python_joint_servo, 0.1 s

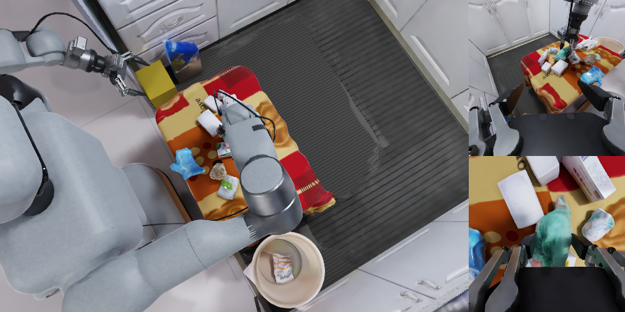R joints 32 89 -108 81 94 -32 -7, 425 89 566, 3 18 -98, 99 -14 0, 63. L joints 149 -46 -78 -126 -42 0 30, 252 330 728, 65 -43 -62, -55 -83 0, 100. Camera 269 -211 1700, 10 18 -98, 87 -50 0
right.servo_j([0.551, 1.545, -1.876, 1.416, 1.638, -0.559, -0.131])
right.gripper.move(0.063)
left.servo_j([2.600, -0.799, -1.363, -2.198, -0.736, 0.000, 0.532])
left.gripper.move(0.100)

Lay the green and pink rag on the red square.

right.servo_j([0.552, 1.546, -1.878, 1.415, 1.632, -0.557, -0.137])
right.gripper.move(0.054)
